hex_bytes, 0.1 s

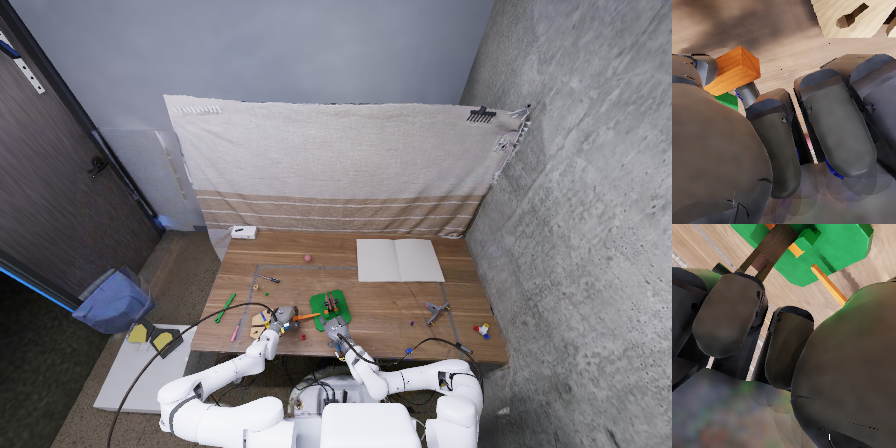R -14 1183 442, -20 94 27, 24 31 -92, 92, tips -25 -114 238, -28 -219 239, 4 -138 136, 28 -137 128, 36 -151 114. L -168 1274 538, 29 95 13, -29 -5 96, 16, tips -51 155 218, -50 180 220, -24 140 124, -1 144 121, 16 150 113. Camera 1317, 1 74 67, 100 -1 0

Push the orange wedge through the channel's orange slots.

8008008008008008000058008008008008008008008008008008008008008008007EC80281C800800800FFF800800800800800800800800800800800800800800800
